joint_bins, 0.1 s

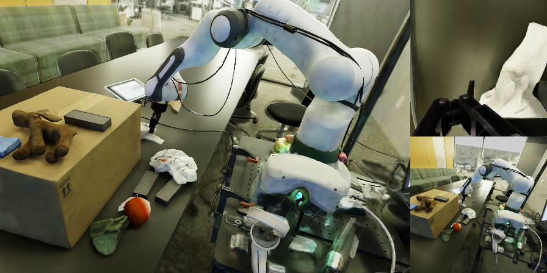R joints -28 69 3 -80 11 159 -50, 641 -309 44, 18 3 -98, -21 98 -1, 75. Camera 190 656 678, 16 -84 -52, -95 -27 15

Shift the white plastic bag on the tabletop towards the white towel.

134 114 123 115 128 123 136 209
